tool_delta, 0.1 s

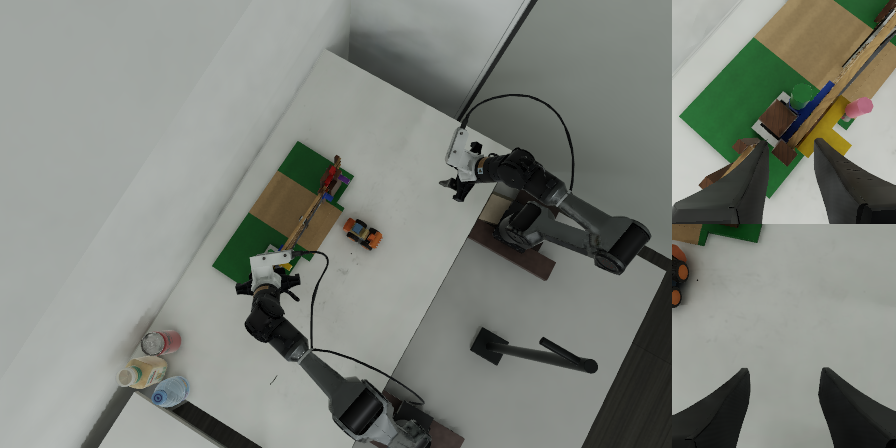R 276 1281 338, -44 88 18, 37 0 93, 46. L -155 1291 105, -7 87 49, 99 -1 14, 30. Camera 1440, 0 99 17, 100 0 0

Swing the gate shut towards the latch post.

R500500500500500500501 L505497474502500499501
